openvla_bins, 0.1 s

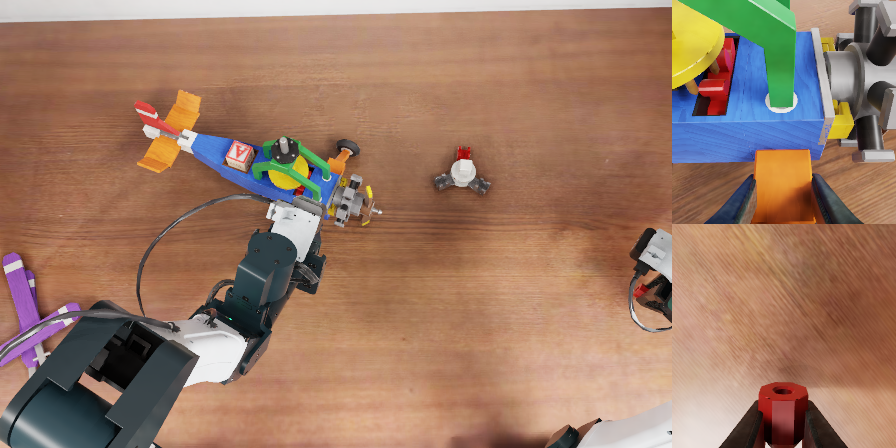R 440 100 884, -29 15 94, 63 -72 31, 19. L -40 5 899, 33 -56 76, 92 36 -13, 26. Camera 904, -1 -36 -93

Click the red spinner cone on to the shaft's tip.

121 126 128 127 127 127 1 128 128 128 128 128 128 0
